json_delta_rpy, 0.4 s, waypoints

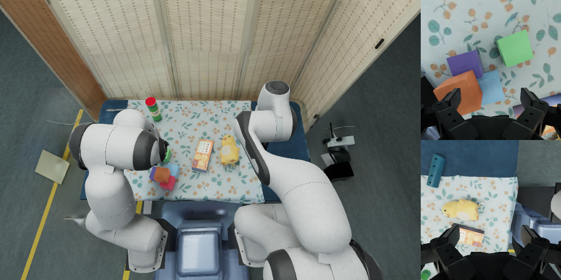R 329 -256 505, -1 -3 -100, -100 -1 1, 85. L 396 214 194, 1 -1 -100, 85 -53 1, 85. Camera -92 -26 1340, 45 -3 -89, -4 -100 1

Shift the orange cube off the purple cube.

{"left": {"position": {"x": -42.8, "y": -0.8, "z": -5.9}, "rotation": {"roll": -0.3, "pitch": -1.2, "yaw": 18.5}, "grip": 1.00}}
